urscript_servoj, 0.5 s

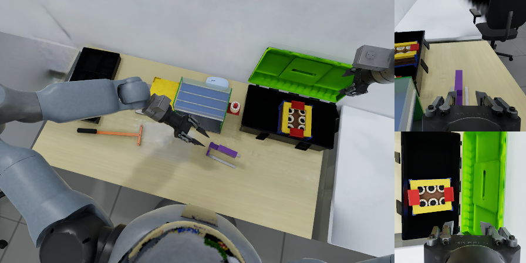R joints -92 -65 35 83 65 0 -45, 598 -347 309, 34 0 -94, 94 0 34, 49. L joints 135 32 -78 -108 -60 -7 44, 345 38 159, -15 -81 -57, -98 18 -1, 36. Camera 124 8 948, 30 8 -95, 25 -97 0
servoj([-1.6030, -1.1294, 0.6136, 1.4522, 1.1283, -0.0070, -0.7810]) # right
rq_move(133) # right
servoj([2.3581, 0.5505, -1.3686, -1.8804, -1.0558, -0.1147, 0.7648]) # left
rq_move(166) # left

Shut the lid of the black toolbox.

servoj([-1.7593, -1.2125, 0.7329, 1.2177, 1.1701, -0.0373, -0.8783]) # right
rq_move(132) # right
servoj([2.2322, 0.3800, -1.3536, -1.8817, -1.0366, -0.0949, 0.9581]) # left
rq_move(167) # left
